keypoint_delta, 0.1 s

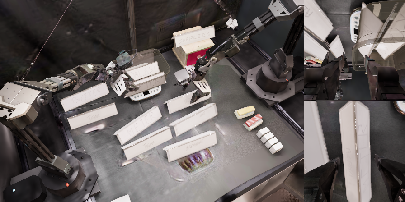R 154 887 637, -33 93 -15, -40 0 91, 64. L -71 801 633, 66 69 29, -40 0 92, 35. Camera 928, 0 82 57, 100 0 0

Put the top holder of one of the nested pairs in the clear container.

R505514501506502500505504500 L499506496500502492497501500
